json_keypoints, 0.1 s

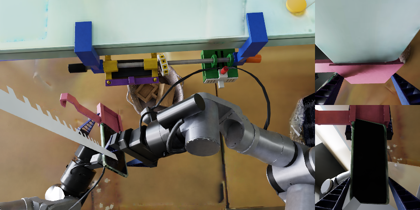R 266 114 267, -17 72 -67, -37 -68 -63, 80. L 385 164 141, 88 -48 -1, -38 -67 -63, 94. Camera 253 2 924, 24 0 -97, 0 -100 0
{"right": {"points": [287.1, 27.6, 348.1, 285.2, 147.9, 298.8, 247.7, 79.6, 235.6]}, "left": {"points": [279.7, 222.4, 142.9, 363.0, 126.0, 105.3, 406.4, 202.8, 177.5]}}

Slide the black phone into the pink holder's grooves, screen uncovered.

{"right": {"points": [289.7, 28.7, 345.3, 280.1, 135.1, 283.2, 257.9, 94.8, 245.8]}, "left": {"points": [276.3, 221.4, 145.7, 367.5, 138.9, 121.1, 395.2, 187.8, 167.3]}}
